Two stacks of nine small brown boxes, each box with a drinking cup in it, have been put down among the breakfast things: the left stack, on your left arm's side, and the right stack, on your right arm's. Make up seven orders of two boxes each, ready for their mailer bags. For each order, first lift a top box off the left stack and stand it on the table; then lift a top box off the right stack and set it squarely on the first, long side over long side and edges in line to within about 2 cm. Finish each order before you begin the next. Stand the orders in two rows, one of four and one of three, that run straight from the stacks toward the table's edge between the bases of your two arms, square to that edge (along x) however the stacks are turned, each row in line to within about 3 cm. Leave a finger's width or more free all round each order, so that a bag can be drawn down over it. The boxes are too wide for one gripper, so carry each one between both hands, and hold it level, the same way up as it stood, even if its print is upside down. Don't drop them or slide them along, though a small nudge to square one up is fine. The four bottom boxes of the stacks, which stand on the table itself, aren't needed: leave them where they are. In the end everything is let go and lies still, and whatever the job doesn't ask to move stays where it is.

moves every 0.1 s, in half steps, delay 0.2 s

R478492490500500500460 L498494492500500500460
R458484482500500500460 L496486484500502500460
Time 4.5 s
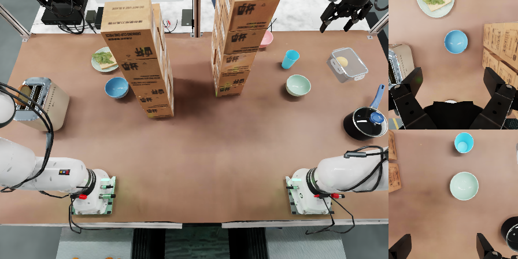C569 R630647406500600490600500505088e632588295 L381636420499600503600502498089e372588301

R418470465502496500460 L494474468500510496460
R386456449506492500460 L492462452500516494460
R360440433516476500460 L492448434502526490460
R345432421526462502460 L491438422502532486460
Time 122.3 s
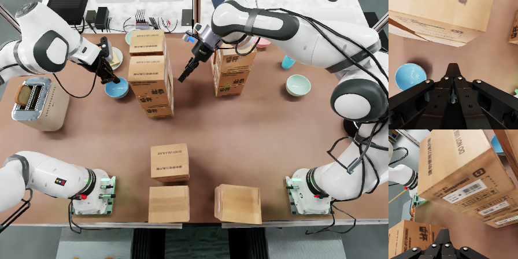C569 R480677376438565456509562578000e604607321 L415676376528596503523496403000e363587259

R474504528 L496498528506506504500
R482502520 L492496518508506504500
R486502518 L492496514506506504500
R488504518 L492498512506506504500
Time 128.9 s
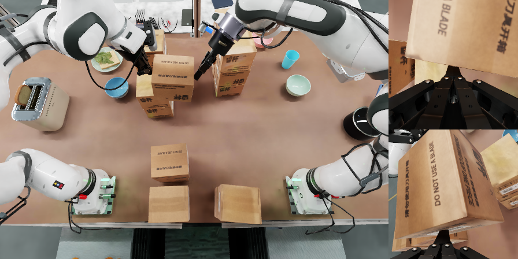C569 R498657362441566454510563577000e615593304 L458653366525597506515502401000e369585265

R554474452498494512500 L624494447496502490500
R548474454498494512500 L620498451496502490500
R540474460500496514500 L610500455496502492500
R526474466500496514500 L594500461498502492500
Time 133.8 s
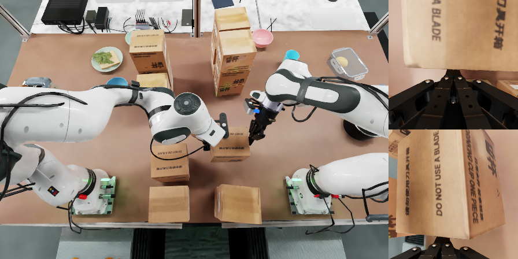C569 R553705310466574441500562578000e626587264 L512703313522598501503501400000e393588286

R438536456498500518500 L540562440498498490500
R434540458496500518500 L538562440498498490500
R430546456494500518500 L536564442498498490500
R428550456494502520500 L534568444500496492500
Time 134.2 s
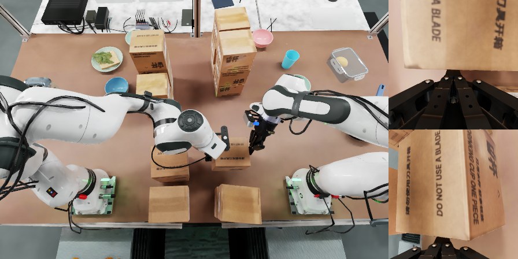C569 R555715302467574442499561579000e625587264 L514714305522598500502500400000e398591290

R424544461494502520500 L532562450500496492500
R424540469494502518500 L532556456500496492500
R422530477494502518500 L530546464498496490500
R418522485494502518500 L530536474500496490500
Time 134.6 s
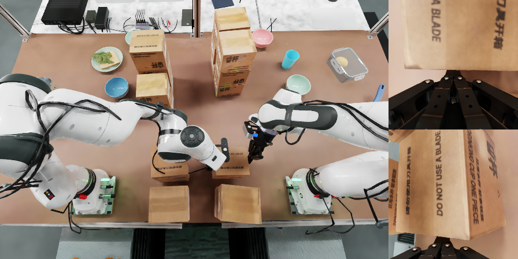C569 R556726294467575442499561579000e623587268 L515726297522598500503500400000e404594293

R418508493492502518500 L528520482500498490500
R418504497492502518500 L528512486500498490500
R416500501494502518500 L528508490500498490500
R414498503494504518500 L528506492502496492500
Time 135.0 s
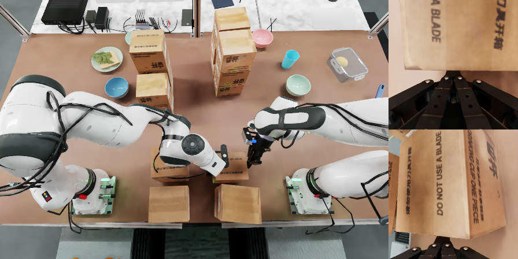C569 R557733291468574442499561579000e621587274 L515733294522598499503499400000e409597295

R414492503494504518500 L528502492502496492500
R414490503494502518500 L528502492502496492500
R412492505494502518500 L530502494500498492500
R412494507494502518500 L532504496500498492500
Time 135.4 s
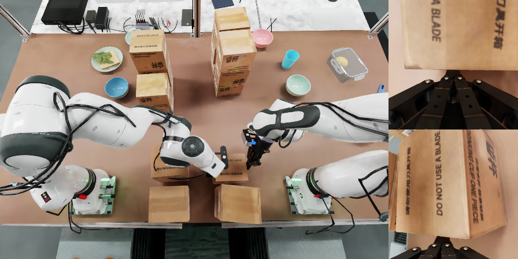C569 R557737290467574441499562579000e619587279 L515736293522597500503499400001e411599296

R410494507494502518500 L532504496500498492500
R412492507494502518500 L534500496502498490500
R414490507494502516500 L536494496502498490500
R416486507496504516500 L538490494500498490500
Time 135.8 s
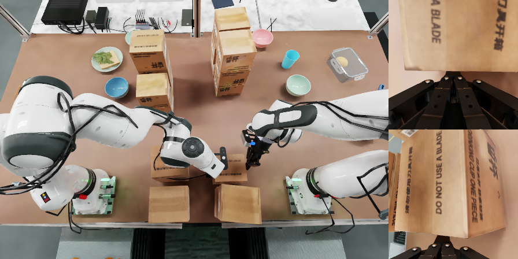C569 R556738290467574441498562579000e618587281 L515738293522598499503499400000e412599296

R416484509496504516500 L536488494500496490500
R416484509496502516500 L536488494500496490500
R416484509496502516500 L536488494500498490500
R416484509496502516500 L536488494500498490500
R416484509496502516500 L536488494500498490500
R416484509496502516500 L536488494500498490500
R416484509496502516500 L536488494500498490500
R416484509496502516500 L536488494500498490500
R416484509496502516500 L536488494500498490500
R438490502496500512500 L508496494500498498500
R460496498498500510500 L482504496502498504500
R478488498498500510500 L462496494500498516500
R498480498498500510500 L444490494500498526500
R502454500498500510500 L440460494500498528500
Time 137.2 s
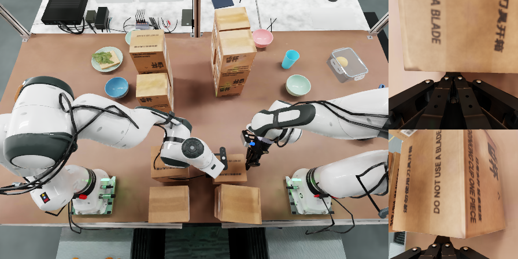C569 R556739290467574441499562578000e618587282 L514739293521598500503499400001e413599296

R504426504498500510500 L448428498500498524500
R502390526500498510500 L460392516502500516500
R506364546502498508500 L466370532504500510500
R515350578506500506500 L470356560504500506500
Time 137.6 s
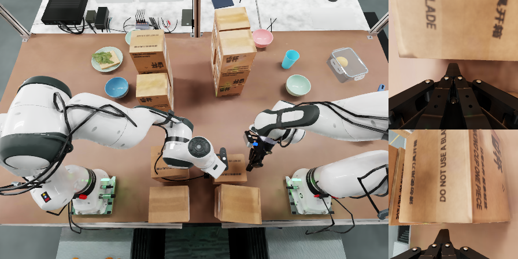C569 R559736289467572439498564577000e620587278 L510736292510599498504498400000e410598295

R523346602506504506500 L473354584
R525350626508506508500 L475362606502498498500
R525356640508508508500 L479374616500496492500
R525368650506508510500 L481390626498494486500
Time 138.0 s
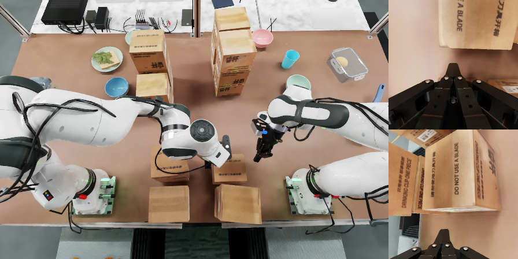C569 R566720298467574441498562578000e626587262 L510717302509600500504500400000e401592291

R523376656506508510500 L481404630496492484500
R521386664504508510500 L479416636494492480500
R517394670504508508500 L481422638494490478500
R509408680504508508500 L483430640494490474500
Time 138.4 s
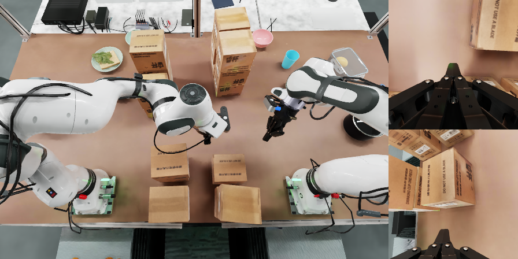C569 R573704319463577448502557582000e628588258 L511701323518598500507499400000e394589289

R503422688502508510500 L487436642494490472500
R493436696500508510500 L491442644494490470500
R489448702500508510500 L495448644494490470500
R481456706500508510500 L503452646494490472500
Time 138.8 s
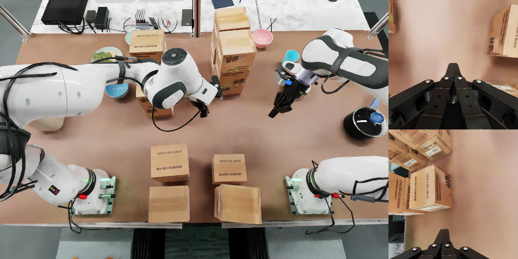C569 R578692342458580456506550586000e628587266 L509692347530595499511495401000e392589292

R475462710500508510500 L513460650494492474500
R471464712502506508500 L523466652494494476500
R469466714502506508500 L527470656492496480500
R465466714502506508500 L531476656492498486500
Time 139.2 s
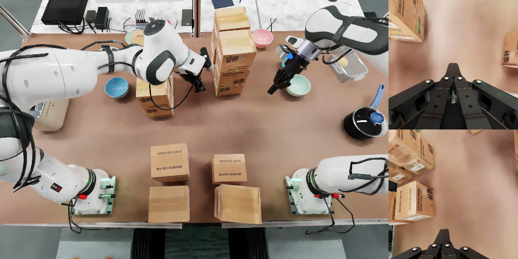C569 R578686367453580462510548587000e629587284 L507684371543590500516493402000e391590298

R463466714502506508500 L531476656492500492500
R461470698500504506500 L535480644492502496500
R459474682 L535486634494504498500e541580608
R461482648496498504500 L531494606496506500500e535574590
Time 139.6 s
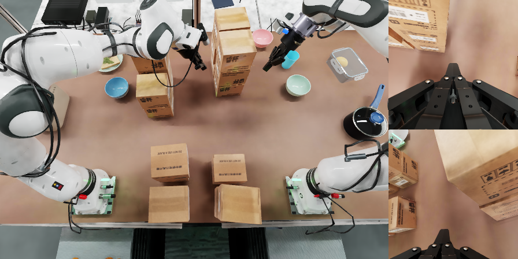C569 R574681394449580468513544589000e629591304 L509680395549587501519490402000e395597311

R459488620496496504500 L529498584
R465494582496496504500 L524500546
R472496552496496502500 L520498516
R478496532 L516496496
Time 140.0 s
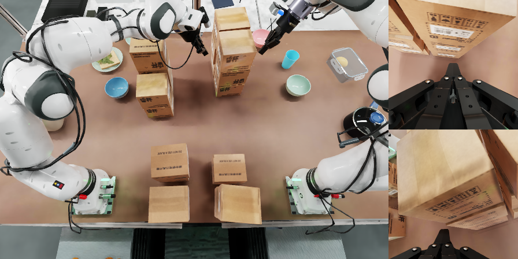C569 R571679413448579469514544589000e629599319 L511679413549587500518489402001e399606323

R482496522 L510494486
R484496518 L506494484
R484496516 L506496484
R486498518 L504498488
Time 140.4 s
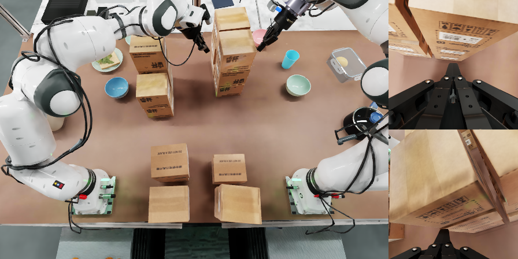C569 R570679416447579468513545588000e629602324 L513679416550586499517489402000e400609326

R490494520 L504498492
R496490520 L502500496
R500486514
R504488508
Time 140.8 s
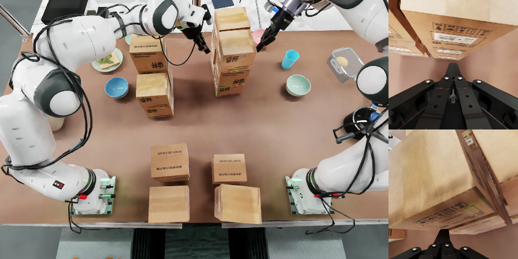C569 R568680417448578465512547588000e629604326 L513678414549587497516488402001e400609326

R504492500
R504498498
R502500496
R502500494
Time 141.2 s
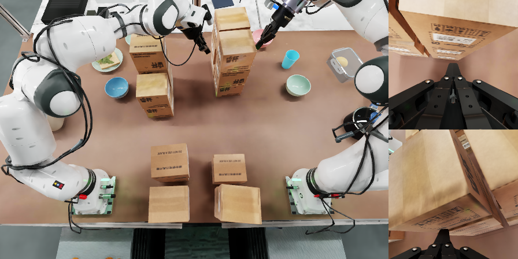C569 R568678419448578466512546588000e629605327 L513678414549587497516488402000e401609326

R502500494
R502500494
R502500494
R500500494
R500500494
R500500494
R502500494
R502500496
R502500496
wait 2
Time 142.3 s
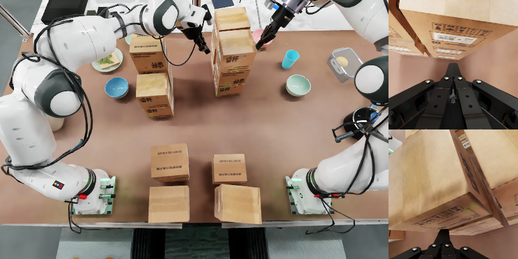C569 R568678419448578466512546588000e628605327 L513679414549587498517488402001e401609326

hold
hold
hold
hold
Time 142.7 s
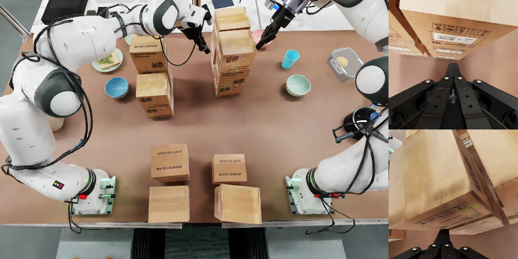C569 R568678418448578466512546588000e628605326 L513678414549587498517488402001e401609326

hold
R496502506 L512502504500498500500
R492500508502500500500 L526502510500498502500
R482500508 L544504514
R474500510 L558504516
R466500510 L560506518
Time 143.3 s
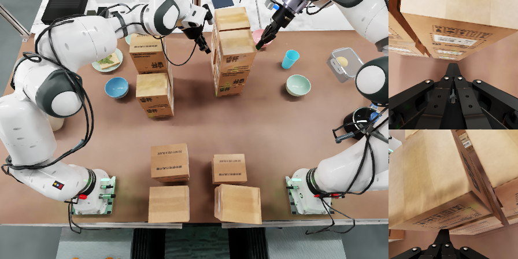C569 R568678418448579467512546588000e628604326 L515678414548587498517488402001e402610326

R460500512 L558506520
R454500510500502502500 L552504516500498498500
R446500510 L548500512502498496500
R446498508498502506500 L542496508502500494500
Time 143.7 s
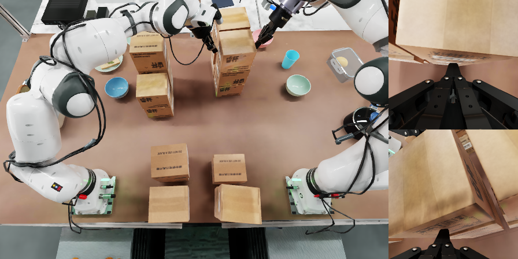C569 R564678418448579467512544589000e627604326 L523679415548588498517488402001e407615329

R442496504496502508500 L542494502502500492500
R442496504496500508500 L540494500502500490500
R442496504496500508500 L538494498502498490500
R446496500496500508500 L532494494502498490500
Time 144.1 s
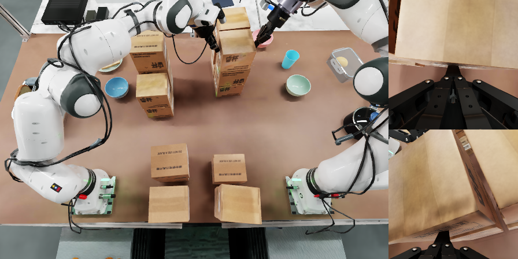C569 R563678419448580468512544589000e627604326 L525679416547588498518489402001e409618330

R448496496496500508500 L528494490502498490500
R450472490494500510500 L526470488502498490500
R454448486494498510500 L524448486502498488500
R454420480494498510500 L520418480502498488500
R454394476494498510500 L518392472502500490500
R448392456494500508500 L510388446500502490500
R442402438494500508500 L503398422496504490500
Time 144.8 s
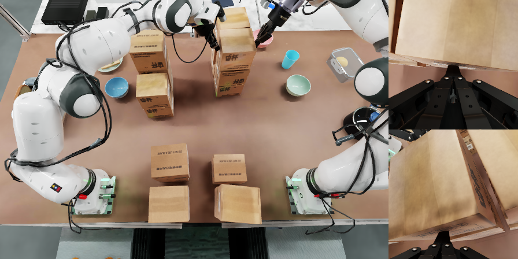C569 R563675417449579467512544589000e627603325 L524676417548588499518489402001e409617329

R442424432494500508500 L501418412494504490500
R435440418496500508500 L499436398494506488500
R431450408496502508500 L497448386496510486500
R429456406496502510500 L497454384498512486500
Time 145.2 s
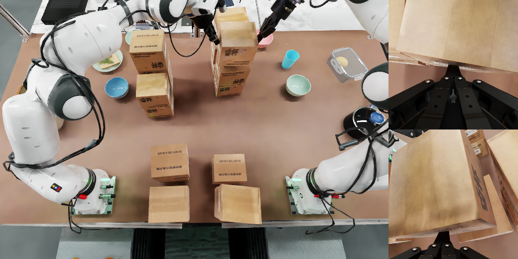C569 R561663411450580467511544589000e627599319 L523663412548588500517490402001e406611325

R427462402496504508500 L493462382500512486500
R425470400498504508500 L491470380500512488500
R427476406498504508500 L491478384502512488500
R427484404500502506500 L491490384502512490500
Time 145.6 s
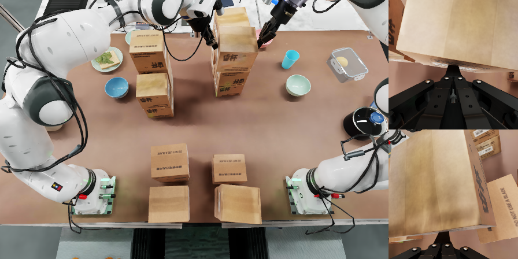C569 R558659398452581466510544589000e626594309 L519658400548587496513489401001e401603318

R429492404500502506500 L491498384502510490500
R431496406500502506500 L493504388502510490500
R431502406500500506500 L493510388502508490500
R433504406500500506500 L491516388504508490500
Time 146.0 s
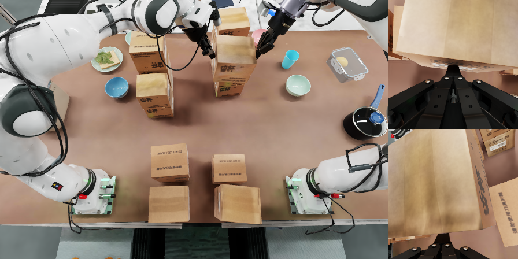C569 R555659385455582465510543590000e626589297 L516658387547588493508488401001e396596309

R435506410500498506500 L491518392504508490500
R437504418500496508500 L495518398504506490500
R442502430500496508500 L497516410504504490500
R444498444502496510500 L501512424504502490500
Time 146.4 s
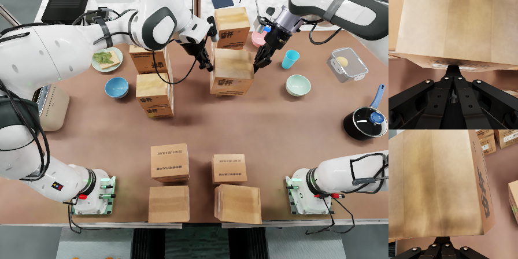C569 R552664371459584464509543590000e625587287 L514661374546588491504488401001e392591301

R446494456502496512500 L504508434504502490500
R448490466502496512500 L506504446504502490500
R450486474502496512500 L510502452504502490500
R450484478502496512500 L512500458504500490500
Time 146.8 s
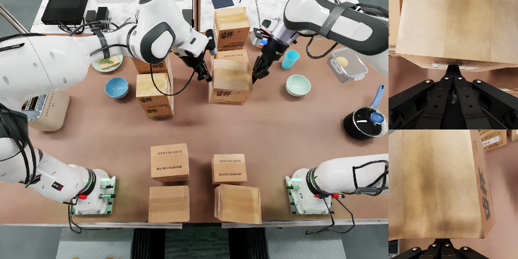C569 R551667363462585463508543590000e625586281 L512665365546588491503488401001e389589296

R450482480502496514500 L512498460504500490500
R450482480502496514500 L512498460504500490500
R450482480502496514500 L512496460502500490500
R450480482502496514500 L512494462502500490500
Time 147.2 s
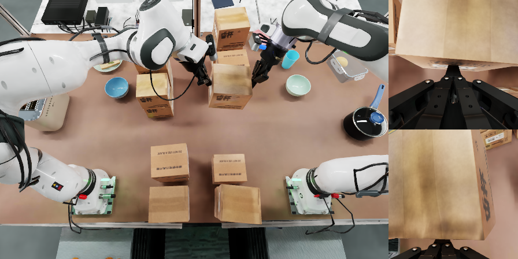C569 R551669359463585463507543590000e625586279 L512667362545589491503489401001e389589294

R450476488502498514500 L512492468502500490500
R450474494502498514500 L512490472504500490500
R450472496502498514500 L514488476504500490500
R450472498502498514500 L514488478504500490500
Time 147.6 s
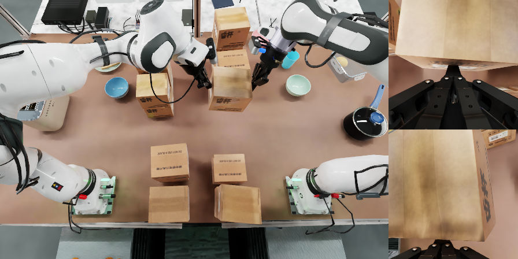C569 R551670357464585462505542590000e625586277 L512667360545589491502488401001e388588293

R450472498500498514500 L514488478504500490500
R450474498500498514500 L512488478502500490500
R450474498500498514500 L512488478502498490500
R450474498500498514500 L512488478502498490500
R448472498500500514500 L512488478502500490500
R448472498500500514500 L512488478502500490500
R448472498500500514500 L512488478502498490500
R448472498500500514500 L512488478502500490500
R446480484500496512500 L510496462504498490500
R444486468500494512500 L506504448504498490500
R442496442500490510500 L503516422504498492500
R441504424502488508500 L501524402502498492500
R444498432502492510500 L503518414504496492500
